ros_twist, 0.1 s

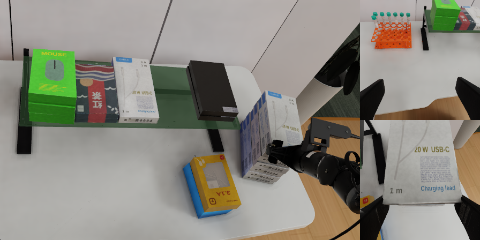R 253 -404 169, 62 -21 -75, -33 -94 0, 90. L 101 294 267, 84 -13 -53, -12 -99 6, 100. Camera -110 200 859, 52 -38 -76, -25 -92 29

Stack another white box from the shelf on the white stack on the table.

right_twist: {linear: {x: -0.001, y: -0.001, z: -0.008}, angular: {x: 0.01, y: 0.03, z: 0.00}}
right_gripper: {position: 0.100}
left_twist: {linear: {x: 0.000, y: 0.000, z: 0.000}, angular: {x: 0.00, y: 0.00, z: 0.00}}
left_gripper: {position: 0.100}
